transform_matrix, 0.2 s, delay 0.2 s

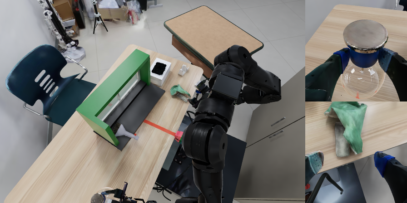R 88 -246 65, 69 -26 -67, -32 -95 4, 72. L 242 425 151, 94 19 -29, 20 -98 0, 41. Camera 66 328 902, 22 -45 -87, -90 -44 0
right matrix: 0.646 -0.325 0.691 0.088 -0.193 -0.945 -0.264 -0.246 0.739 0.037 -0.673 0.065; gripper: 0.072
left matrix: 0.283 0.196 0.939 0.242 0.060 -0.981 0.187 0.425 0.957 0.004 -0.289 0.151; gripper: 0.041

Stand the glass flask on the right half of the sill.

right matrix: 0.646 -0.324 0.691 0.088 -0.193 -0.945 -0.263 -0.246 0.739 0.036 -0.673 0.065
left matrix: 0.273 0.205 0.940 0.242 0.059 -0.979 0.197 0.428 0.960 0.001 -0.279 0.157; gripper: 0.020
